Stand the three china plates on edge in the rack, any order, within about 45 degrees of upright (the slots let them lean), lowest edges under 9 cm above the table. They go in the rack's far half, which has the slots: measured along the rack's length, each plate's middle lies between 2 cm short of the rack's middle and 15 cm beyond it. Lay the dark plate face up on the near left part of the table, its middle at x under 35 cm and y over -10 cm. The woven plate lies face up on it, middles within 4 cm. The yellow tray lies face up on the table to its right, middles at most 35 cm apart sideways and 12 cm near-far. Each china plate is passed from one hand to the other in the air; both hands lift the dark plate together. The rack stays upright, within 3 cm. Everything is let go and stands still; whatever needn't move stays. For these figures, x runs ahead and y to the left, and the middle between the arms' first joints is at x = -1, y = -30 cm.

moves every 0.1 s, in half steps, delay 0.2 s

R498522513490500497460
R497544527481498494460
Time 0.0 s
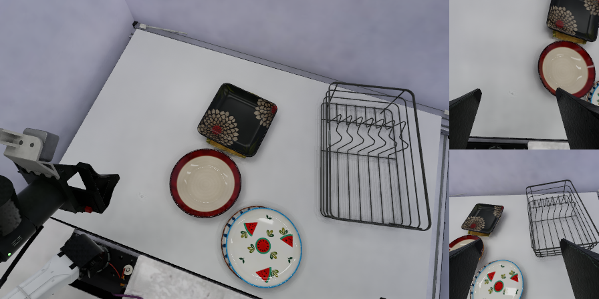C571 R564594232514503599597518485093 L437625285527552581596484478093

R497564537471496491460
R496576542465496492473
R495578538465494492477
R489578534466488495489
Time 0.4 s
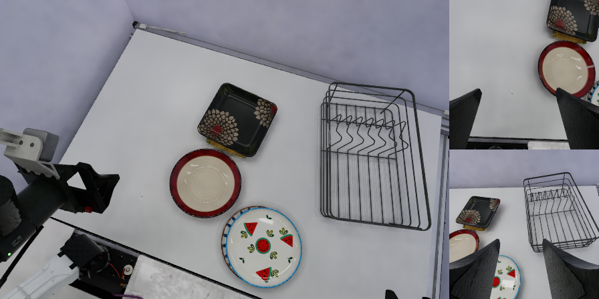C571 R565599236516511598597515482044 L437625285527552581596484478093

R489578528467486497500
R494578525467488497500
R497578520468490499500
R494578517468488501500
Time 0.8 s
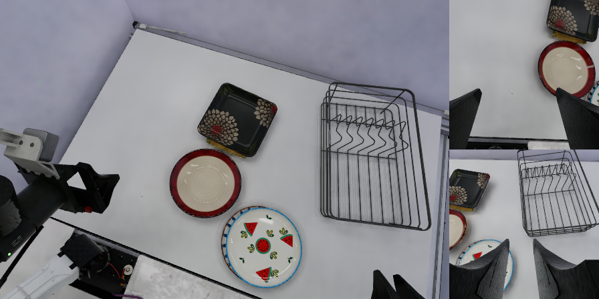C571 R565612241515529595598509482028 L437625285527552581596484478093

R496580512467488503500
R499578509468490505500
R498580505469490507500
R494580502470488511500
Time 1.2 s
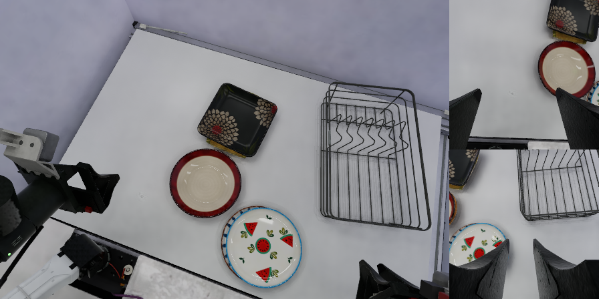C571 R566626244512547587598507483028 L437625285527552581596484478093

R494580496469488514500
R495578493469490515500
R492578490471488519500
R488580485470488522500
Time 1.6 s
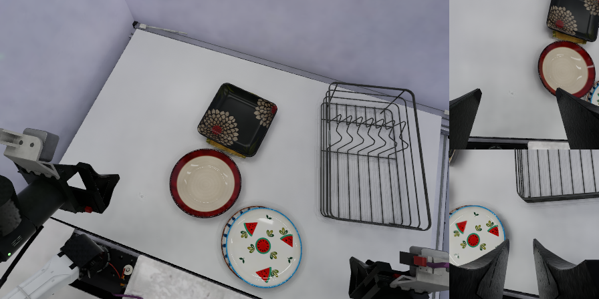C571 R567637244508561579598510483028 L437625285527552581596484478093

R486578480471490526500
R483574476472490527500
R479572472473490531500
R476572468474492535500
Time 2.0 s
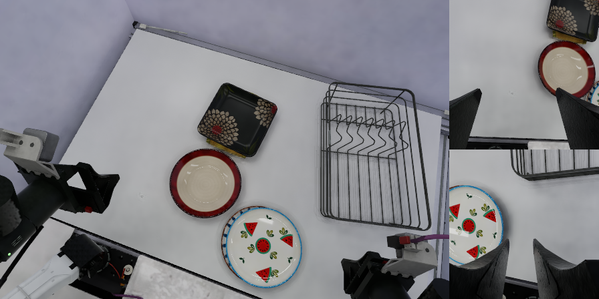C571 R567652242498575566597518482028 L437625285527552581596484478093

R470568464475492541500
R465566462477494547500
R458556462480496550500
R453550460483498553500
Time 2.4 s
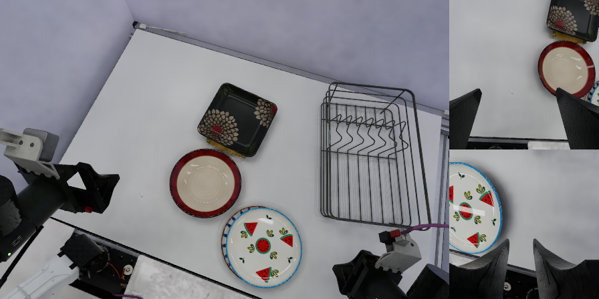C571 R566664238485583554592532477028 L437625285527552581596484478093

R448540462487500558500
R446530464492502558500
R441520468495506562500
R441510473499508560500
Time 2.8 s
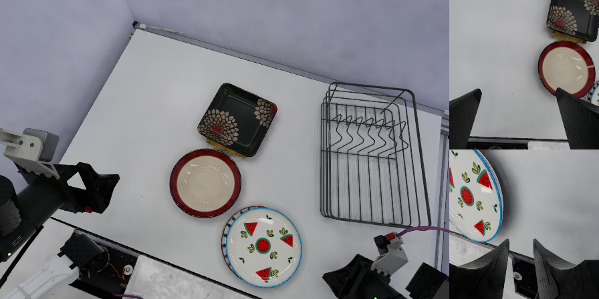C571 R562673232466582545580550468028 L437625285527552581596484478093

R451496482502506546500
R452492490505506543500
R454490496506506538500
R456492497505508537500
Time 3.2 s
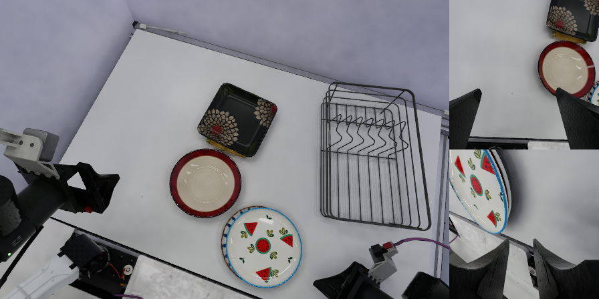C571 R557676228452575545566565462028 L437625285527552581596484478093

R462492501505506530500
R469492507506506523500
R473494512507506519500
R473496512504506518500
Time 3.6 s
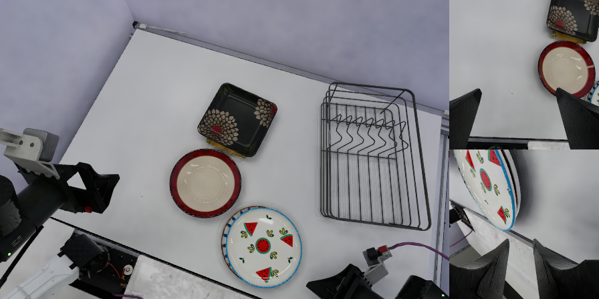C571 R553677228445569547557572460028 L437625285527552581596484478093

R473496512504504518500
R476492511506504515500
R480490509505504513500
R483488506504502511500
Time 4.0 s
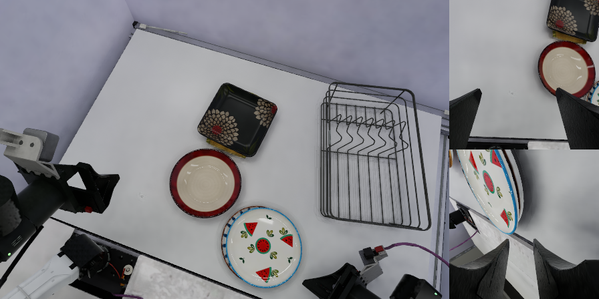C571 R551679229443567548554574460028 L437625285527552581596484478093

R484486504503502509500
R484486504503502509500
R484486502503500509500
R485488501503500509500
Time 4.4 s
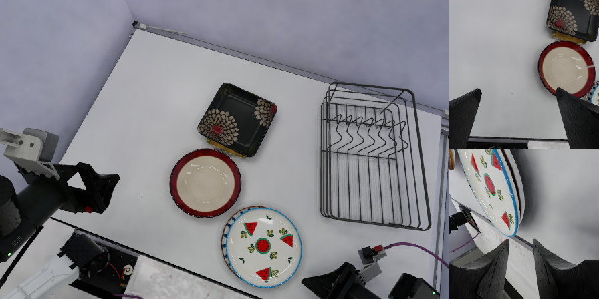C571 R551679229443566549552575459028 L437625285527552581596484478093

R489490500501500508500
R493494498
R495496498
R497500497
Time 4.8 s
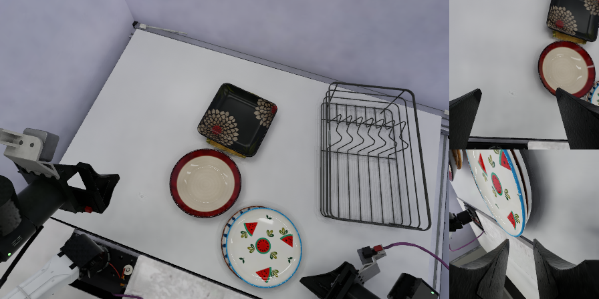C571 R550677230441563551550577461028 L437625285527552581596484478093

hold
hold
hold
hold
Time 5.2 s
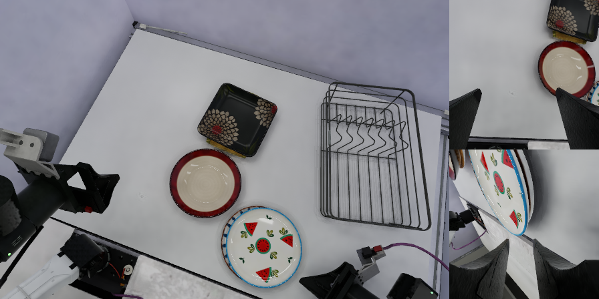C571 R549677230441563550549578460028 L437625285527552581596484478093

R496516512497500492500
R492532524494500489500
R496530523496502489500
R511522524499506485500
R523512521503510486500
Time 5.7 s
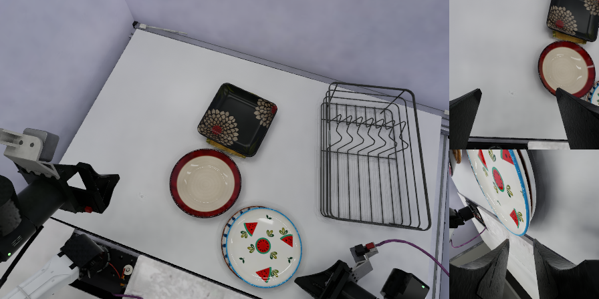C571 R546679230438563547549577460028 L437625285527552581596484478093

R523510517503506486500
R519510512502504489500
R516510509502502489500
R512512515503504490500
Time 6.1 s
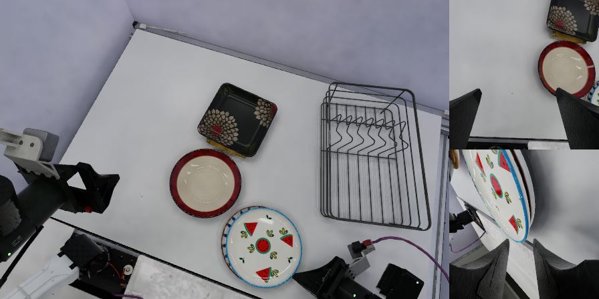C571 R546680232441565548550576458028 L437625285527552581596484478093

R507514519504504492500
R499516520502504495500
R496514518
R494514517
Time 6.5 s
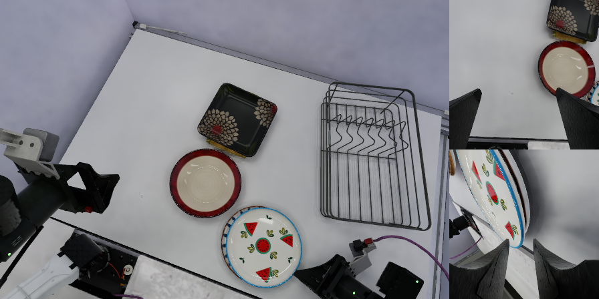C571 R547682233443567549552575458028 L437625285527552581596484478093

R494514517503500497500
R491516512
R493516509502498499500
R496512506
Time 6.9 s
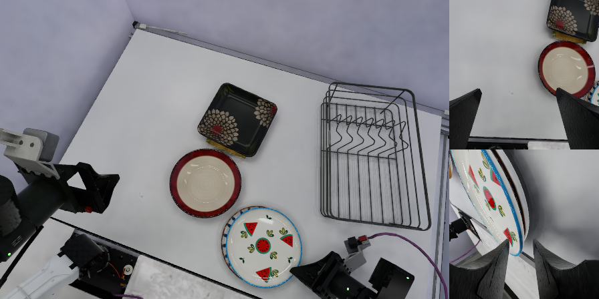C571 R546684235444567549552574458028 L437625285527552581596484478093

R498508505
R499504504500500500472
R499502503500500500472
R501502502499500498483
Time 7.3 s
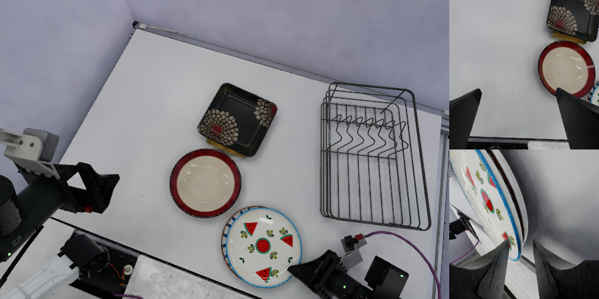C571 R545686235444567549552574458023 L437625285527552581596484478093

R501504502499500498494
R501474502499500498494
R503444503499500498494
R503444503
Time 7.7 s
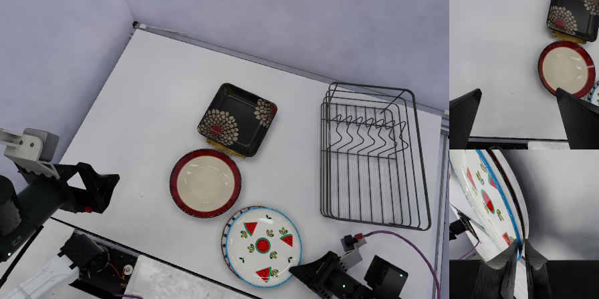C571 R545686236444567549552574458007 L437625285527552581596484478093

R502420510
R497404514
R493398515505498507494
R488390530508500510494
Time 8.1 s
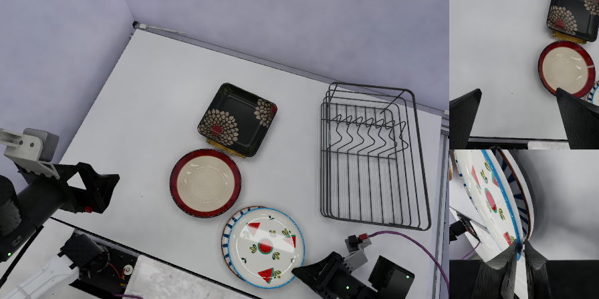C571 R546681235447570547554571456007 L437625285527552581596484478093

R478388540507500514494
R475402537506500515494
R472410553508502516494 L522506507492502490460
R470420569508504516494 L545514513487504481460
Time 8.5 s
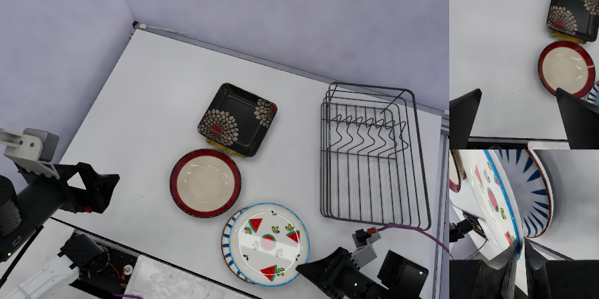C571 R545669239447571547556570456007 L437625285527552581596484478093

R468430580510504516494 L564520519480506473460
R471430596516504515494 L579522524477508466485
R477428604522508513494 L585518524475508462490
R478426608524508513494 L587514523476508458500
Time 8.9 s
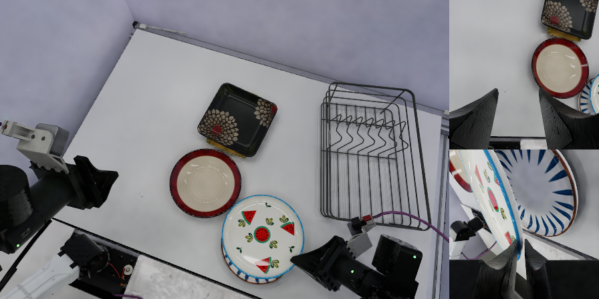C571 R541665245445571544553570452007 L443629286532558575595476478042

R477424611526506512494 L589510521475508454500
R475420611526504514494 L588510519474508452500
R475420613528504513494 L587508517471508451500
R475420611528504513494 L589506516469508450500
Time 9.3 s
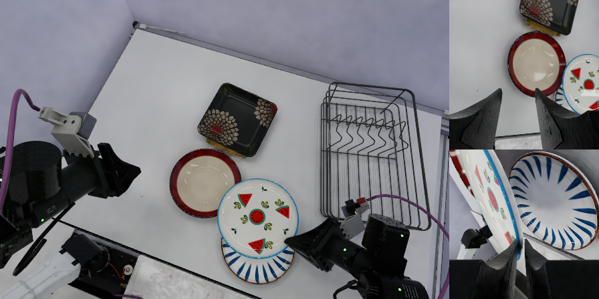C571 R538664256445570545549571450007 L454634289543563565589458482040

R473418612530504512494 L586506515467508450500
R473414612530502512494 L583504512465508451500
R473412612530502512494 L578506510463508452500
R473412608530502512494 L568498505466506453500
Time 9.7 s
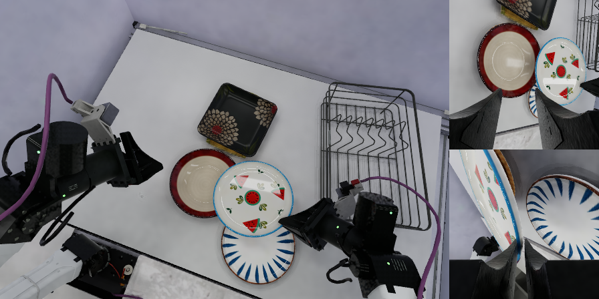C571 R535662267445569547546572448007 L465640292556566551579439492040

R479416589530500512494 L553490504477506461500
R480418580530500512494 L545488501479506467500
R482420573529498511494 L539486501483506470500
R479420571531498510494 L535490502484506474500
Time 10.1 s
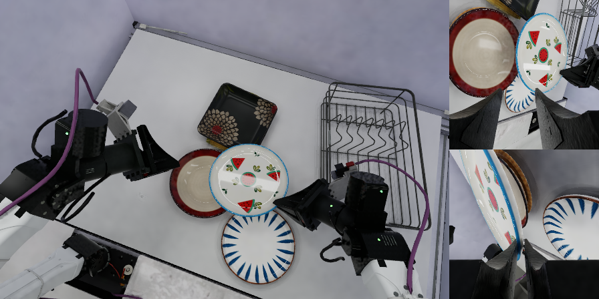C571 R532660276444567549543574448007 L472642293566563540568427502040

R481420569531496510494 L529496502484506478500
R483420564531496510494 L523494500487506481500
R488422554531496508494 L523494498486506480500
R489422547531496508494 L523494498484504478500
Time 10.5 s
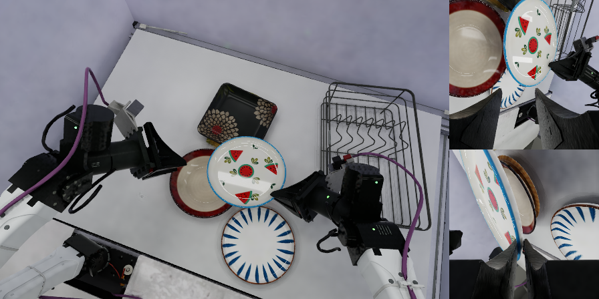C571 R531659280444567550542574447007 L476643293571561535562422508040

R489424540531496508494 L523498498481506477500
R489424540531494508494 L523498500479506478500
R489424540532494505494 L519496499487506481500
R488424538532494505494 L516492496493504486500
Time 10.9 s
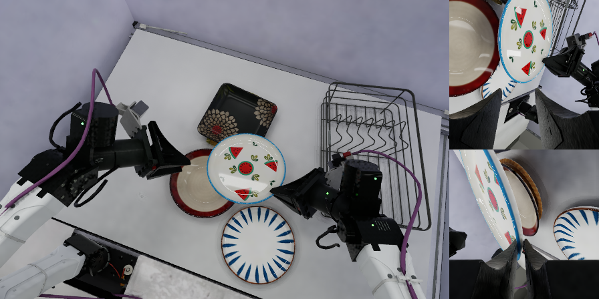C571 R531659282444566550541574447007 L479644293576558528556419516040

R490430536530494506494 L511488496498504490500
R492444524524494506494 L508486497501504491500
R493462511515496505494 L505488496502504493500
R494478500508496505494 L505488496502504493500
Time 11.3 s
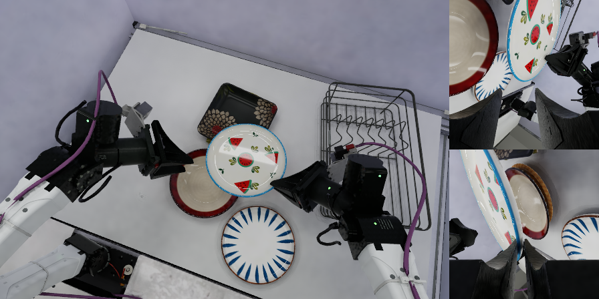C571 R530653287444561556541579455007 L480644294578557526553418520040

R497488497 L505492496502504495500
R499492496 L503494497
R501494496
R503498497
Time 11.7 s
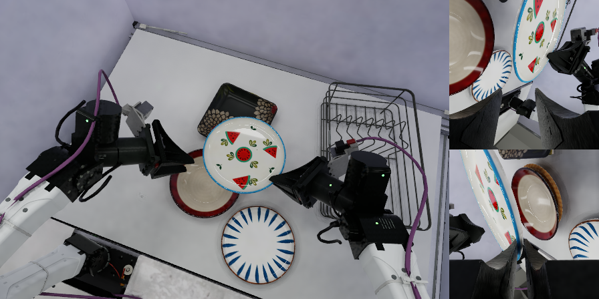C571 R529650287441557557540582458007 L481643293580554525551416518040

R503502497
R504506499
R504508499
R502508499
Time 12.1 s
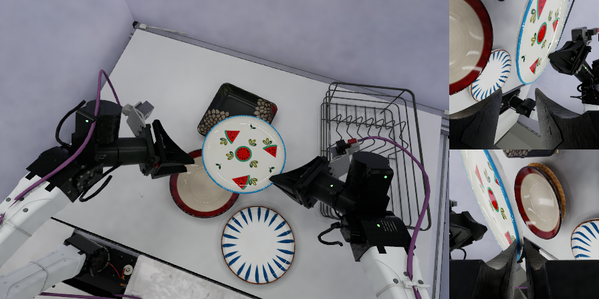C571 R529649287441556557539583460007 L481643293580554525551416518040

R501508497
R501508497
R501508497
R501508497
R501508497
R501508497
R501508497
R501508497 L514518508495500498500
R501508497 L529534515492498495500
R501506497 L544542520492498495500
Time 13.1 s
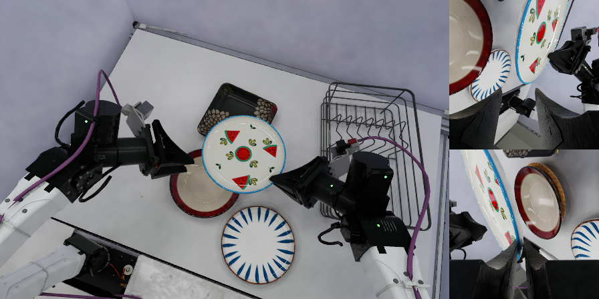C571 R529649287441556557539583460007 L481643293581554525551416518040

R500504500 L553544523492498496500
L559534521
L556526526
L541518523503496497500
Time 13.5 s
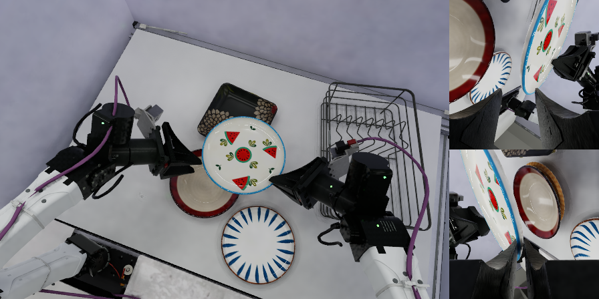C571 R529650287441557557539582459007 L487650294581554522550416521040

L525512521502494499500
L513506517502494499500
L509504512
L507506508500496500460
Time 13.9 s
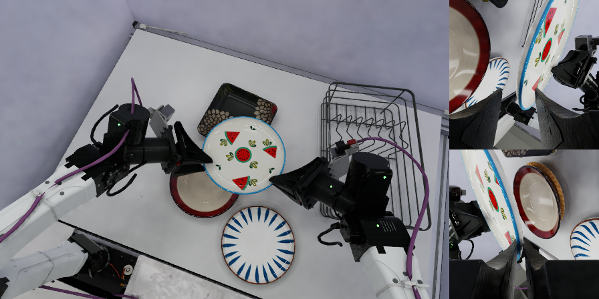C571 R529650287441557557539582459007 L491651296582553523549415520040

L507508506499498503460
L506510504499498503474
L506508504498498501493
L503504503498498501493
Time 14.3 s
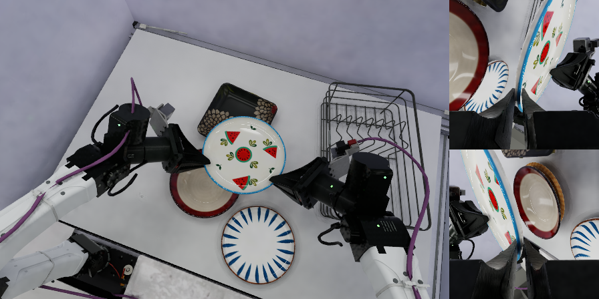C571 R529650287441557557539582459007 L491652297582552524549415520008

L503502503500498500493
R497498499498500501534
R497498499498500501534
R499500498498500501529
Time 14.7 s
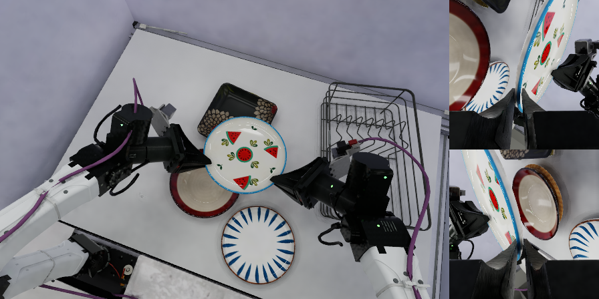C571 R530650287442557558540582459010 L492652297581553524549415521008

R503506497 L502480499502504495493
R513498489 L506466500507506489493
R522492484497500497500 L509464501509506488493
R527486480 L509464501509506488493
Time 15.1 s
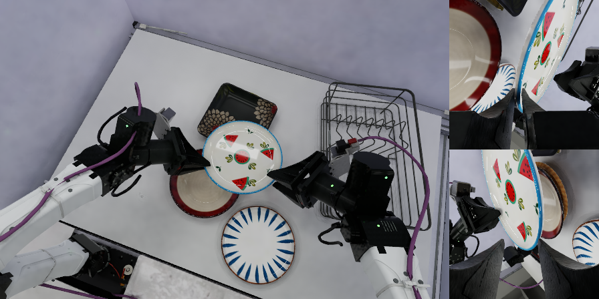C571 R529648287440555558538583460040 L490657297578558524553419525008

R523488481 L509464501509506488493
R522494484497498497500 L507466502507504491493
R517498483495494498500 L506468504507504491493
R519500482493494498500 L504474505508502493493
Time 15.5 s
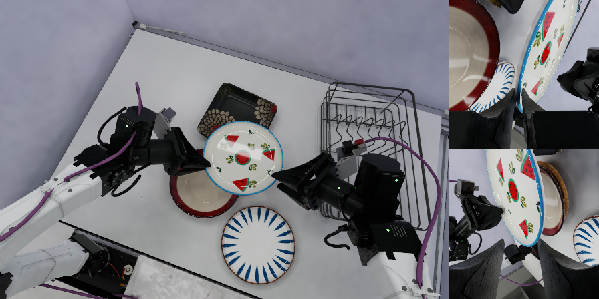C571 R531645286439554558538584461040 L491656296580556523551418524008

R522498484493494498500 L505482507505500496493
R521502482493494498500 L503492503
R519504482491492499500
R515508484493494498500 L499504503
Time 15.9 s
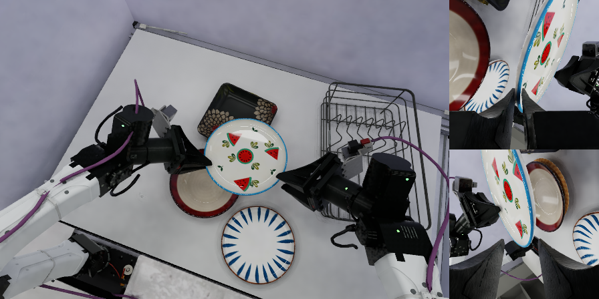C571 R533643285438554557538584462040 L492652297582553523549415521008

R510512488493494498500 L497506503
R507518489490496497500 L497506503
R505520490490498497500 L497506503
R506520493490500497500 L498506501
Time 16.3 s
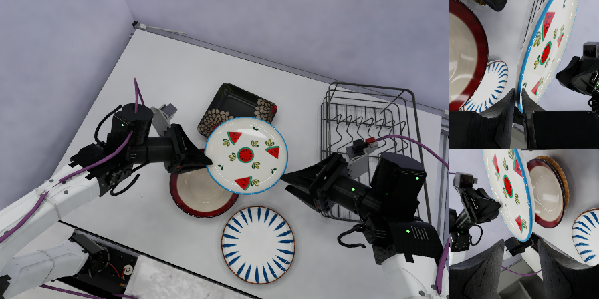C571 R534641284436553556538585463040 L492652297582552523548415521008

R506520493492500496500 L498506501
R507518495493500498500 L498506501
R506516498493500498500 L498506501
R504514501 L498506501
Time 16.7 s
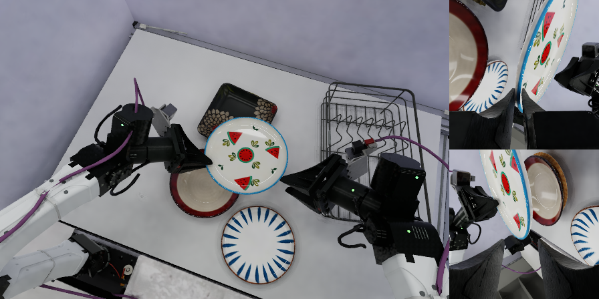C571 R534642283436554555539584462040 L492652297582552523548415521008

R503508501 L498506501
L498506501
R501496502 L498506501
R501496504
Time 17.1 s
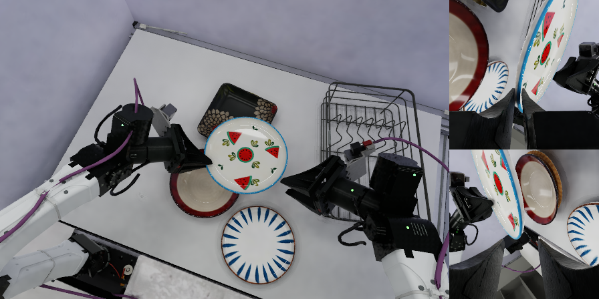C571 R535644282436556553539583459040 L492652297582553524549415521008

hold
hold
hold
hold
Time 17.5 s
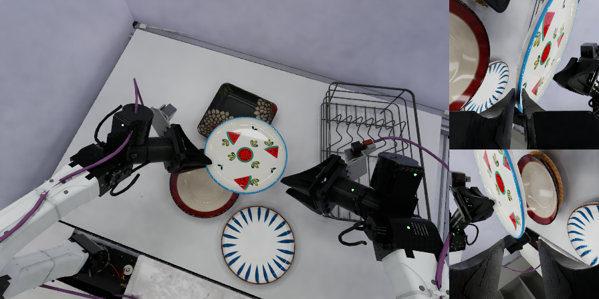C571 R535644283436556553539583460040 L492652297581553524549415521008

R499510509499502496500
R499518515496502495500
R487528524
R477534530
R463536533
R456536537
R470526528
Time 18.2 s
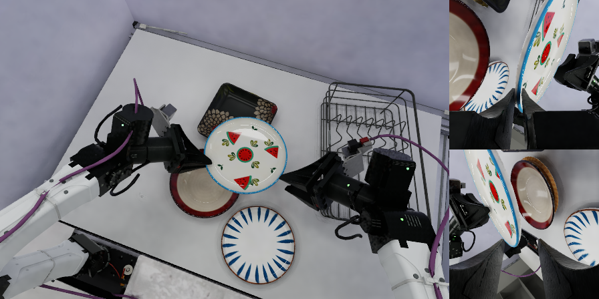C571 R534648286438559552541581458040 L492652297581553524549415521008

R483518519
R493510509
R493508505
R492510501500502500460
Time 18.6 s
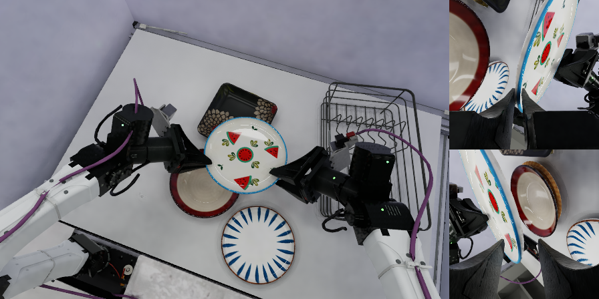C571 R530650289438558552541581459040 L492652297581553524549415521008

R491512499498502501460
R493512498498500501474
R492508496497500503494
R492506496497500503494
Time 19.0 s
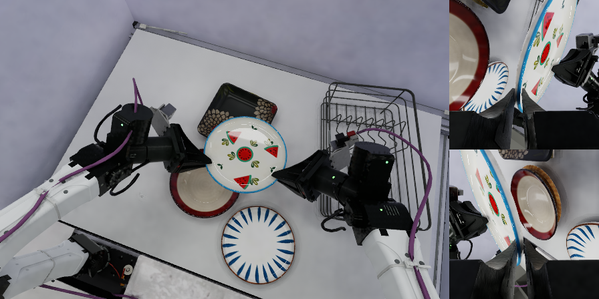C571 R531651290439559553542581459007 L492652297581553524549415522008

R493504498497500503494
R495502498 L500500500500502500523
R495500498 L500500500502502499523
R495498498 L501500497500502500520
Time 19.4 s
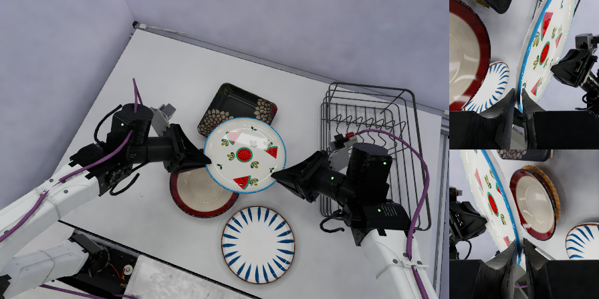C571 R530652290439559553542581458007 L491652298581553524549416522009

R499488498 L497508497
R500486500506496500494 L473496491
R500486500506496500494 L448484487499500504500
R515478518512498491494 L440480475505506507500
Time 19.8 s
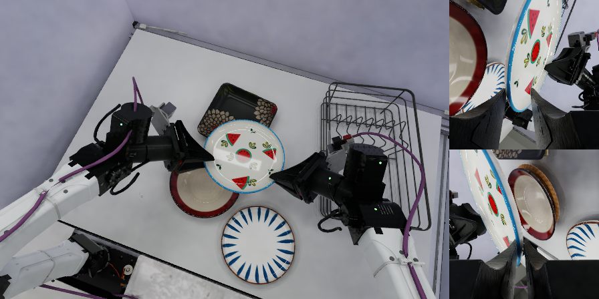C571 R530653289439560552540580455007 L492651298582552524548415520030

R530468536517500483494 L439482467510512511500
R547456557525504474494 L461504452517522517500
R560444576529506468494 L477526444519530523500
R575438581531508463494 L488542443521534528500
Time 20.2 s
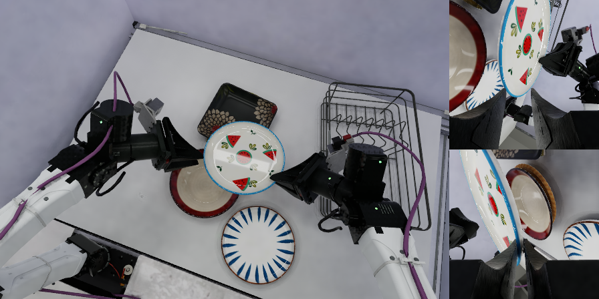C571 R531653291441562552544578456007 L485644297583549526547413512030

R584440578530510459494 L493544441526536529500
R571452561523508464494 L493538451522528524500
R574452556520508463494 L491534458523526523500
R577450553520510461494 L488534462523524523500
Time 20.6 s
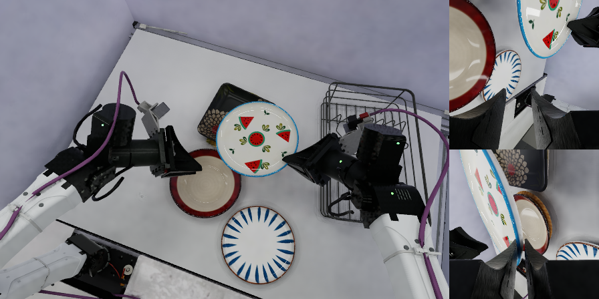C571 R540646301453564561556575464007 L486647290583552518554416493030

R577448553520510461494 L489536464524522525500
R588440553521512458494 L489536464524522525500
R594436553520512456494 L489536464527522526500
R590438548519510459494 L486536467524520525500
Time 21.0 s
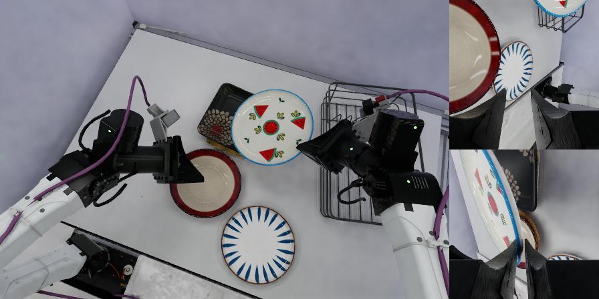C571 R547643306463567564565568466007 L487649286583554514556420478030

R597436543518512457494 L486536467527520526500
R599434538518512455494 L486536467529522526500
R593436534516512456494 L485536469527520526500
R598432530515512454494 L485538469527522526500
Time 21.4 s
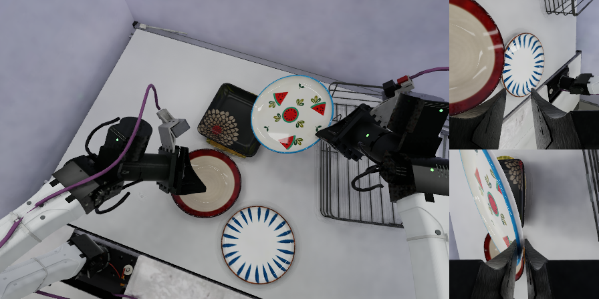C571 R558636312479569569576556468007 L489651280581558511557428459030

R603428526514514452494 L483538470527520528500
R599432521513514455494 L481536473527520526500
R606428516513516453494 L483534470529520526500
R610426509512516451494 L481534473531522527500
